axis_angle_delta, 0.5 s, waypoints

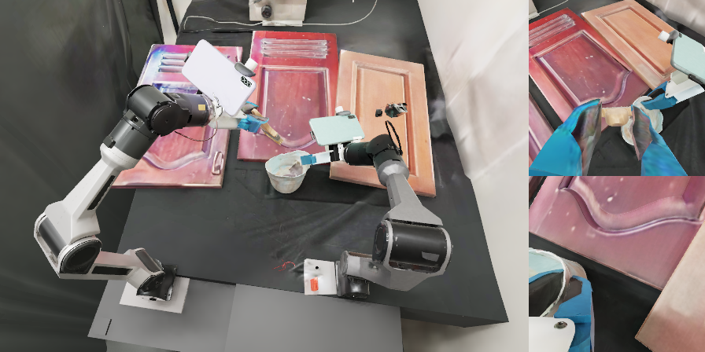R 329 -163 91, 46 42 -78, 34 -90 -28, 7. L 322 -24 316, 52 -55 -65, -72 -69 0, 24. Camera -160 -35 883, 48 0 -88, -1 -100 -1

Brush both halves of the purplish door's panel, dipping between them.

right position: 0.0 0.0 0.0; rotation: 0.95 -0.11 -0.28 0.1; gripper: 0.5
left position: -3.9 -3.8 -2.8; rotation: 0.30 0.24 -0.92 8.0; gripper: 0.0
